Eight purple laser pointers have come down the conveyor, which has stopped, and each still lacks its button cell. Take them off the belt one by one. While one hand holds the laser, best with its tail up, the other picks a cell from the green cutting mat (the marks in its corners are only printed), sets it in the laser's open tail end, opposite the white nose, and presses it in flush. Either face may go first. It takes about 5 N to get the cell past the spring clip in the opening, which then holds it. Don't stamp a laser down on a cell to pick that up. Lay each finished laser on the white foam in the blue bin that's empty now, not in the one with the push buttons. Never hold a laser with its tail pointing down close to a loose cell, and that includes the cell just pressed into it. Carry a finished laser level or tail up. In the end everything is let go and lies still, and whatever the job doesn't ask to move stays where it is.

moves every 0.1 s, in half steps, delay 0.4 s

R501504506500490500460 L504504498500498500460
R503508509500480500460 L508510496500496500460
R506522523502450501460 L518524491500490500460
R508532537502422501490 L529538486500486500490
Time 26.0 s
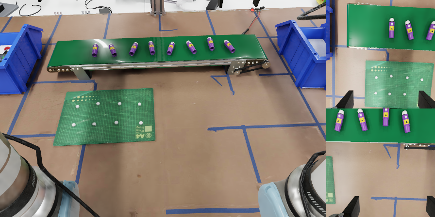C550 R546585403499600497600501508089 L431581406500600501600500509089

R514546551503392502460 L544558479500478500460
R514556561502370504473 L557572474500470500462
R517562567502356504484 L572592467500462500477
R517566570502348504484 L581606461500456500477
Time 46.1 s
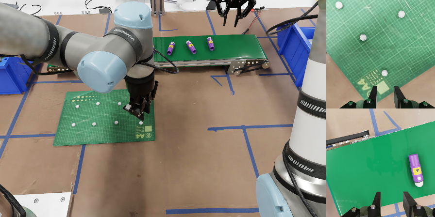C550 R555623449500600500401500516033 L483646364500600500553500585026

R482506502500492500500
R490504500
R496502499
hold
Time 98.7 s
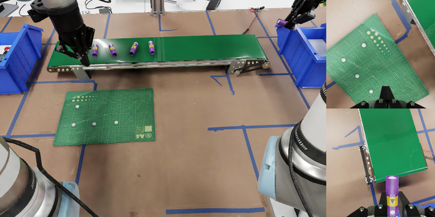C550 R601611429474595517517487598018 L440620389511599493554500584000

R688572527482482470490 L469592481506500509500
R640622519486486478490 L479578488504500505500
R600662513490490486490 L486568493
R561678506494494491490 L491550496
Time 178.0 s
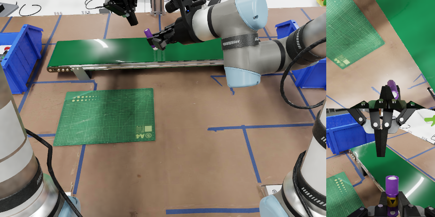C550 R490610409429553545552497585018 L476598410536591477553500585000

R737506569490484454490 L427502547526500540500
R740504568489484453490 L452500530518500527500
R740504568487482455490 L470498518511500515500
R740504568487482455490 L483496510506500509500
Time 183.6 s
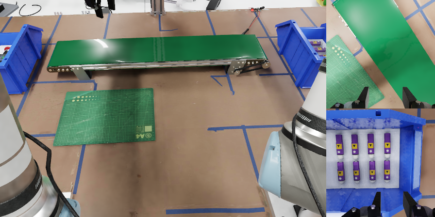C550 R651611460501600500499500600033 L455598424500600500554500584050

hold
hold
hold
hold
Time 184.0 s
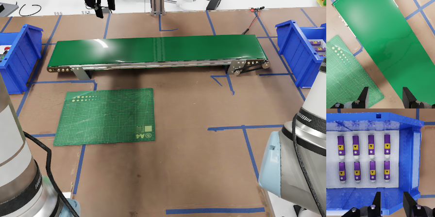C550 R651610460500600500499500600033 L455598424500600500554500584050

hold
hold
hold
hold
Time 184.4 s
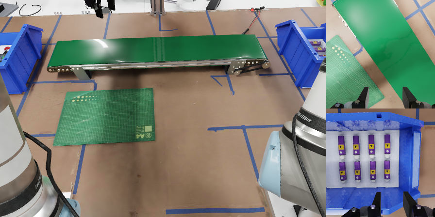C550 R651609460499600500499500600033 L455598424500600500554500584050

hold
hold
hold
hold
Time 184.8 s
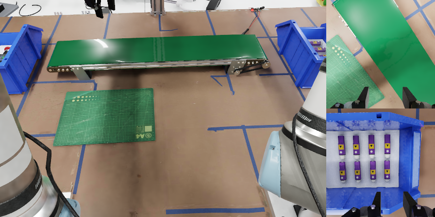C550 R651609460499600500499500600033 L455598424500600500554500584050

hold
hold
hold
hold
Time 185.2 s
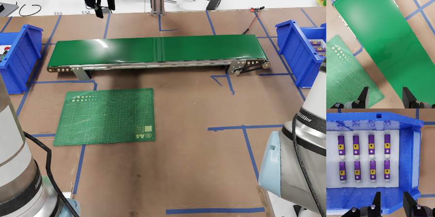C550 R651609460500600500499500600033 L455598424500600500554500584050

done
